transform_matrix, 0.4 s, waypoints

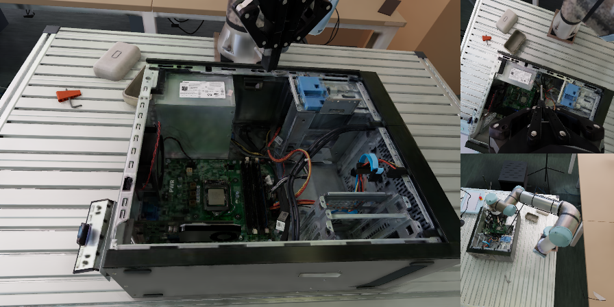R 397 -25 254, 0 0 -100, -32 95 0, 3. Camera 735 -123 484, -59 11 -80, 5 99 10
matrix: -0.947 -0.322 0.003 0.397 -0.322 0.947 -0.001 -0.025 -0.003 -0.002 -1.000 0.254; gripper: 0.003

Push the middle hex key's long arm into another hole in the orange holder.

matrix: -0.980 -0.199 0.002 0.343 -0.199 0.980 0.001 -0.232 -0.002 0.000 -1.000 0.260; gripper: 0.000
